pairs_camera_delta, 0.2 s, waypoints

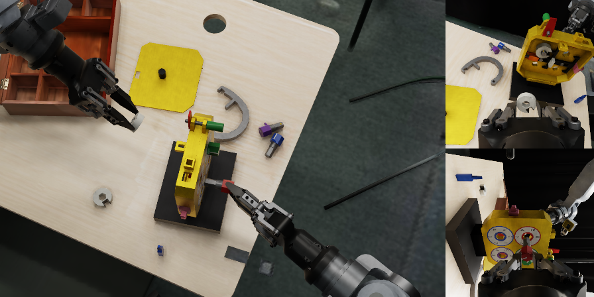R 14 65 930, -75 -61 26, -1 -37 -93, 18. L -155 -51 993, 64 55 54, -14 77 -62, 34. Camera 1015, 0 -39 -92

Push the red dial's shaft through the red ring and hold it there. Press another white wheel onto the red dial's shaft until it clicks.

R: position x=-1 y=+0 z=-1 rotation rx=+0.1 ry=+0.0 rz=+0.1 grip=-18 | L: position x=+7 y=+10 z=-8 rotation rx=-4.6 ry=+0.5 rz=-3.4 grip=-34
